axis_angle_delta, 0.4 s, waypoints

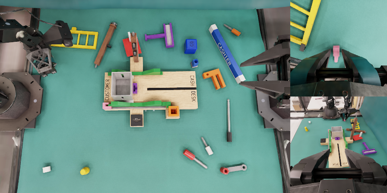R 17 -216 249, 8 93 -37, 100 -8 1, 33. L 141 350 14, -2 2 -100, -91 -41 1, 26. Camera -130 10 673, 22 0 -98, 0 -100 0

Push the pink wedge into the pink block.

right position: 0.0 0.0 0.0; gripper: 3.4
left position: 0.3 -1.1 1.9; rotation: -0.75 -0.57 -0.33 1.7; gripper: 0.0
